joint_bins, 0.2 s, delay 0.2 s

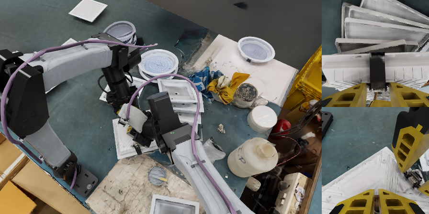R joints 58 125 98 -24 -33 -34, 218 202 108, -17 73 -66, 97 24 1, 4. L joints 0 101 74 -78 24 -44, 257 242 101, -24 -41 -88, 75 -65 11, 24. Camera 95 1 689, 37 26 -89, 57 -82 0

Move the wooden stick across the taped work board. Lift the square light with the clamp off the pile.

128 128 127 128 128 128 0 128 128 127 128 129 128 0
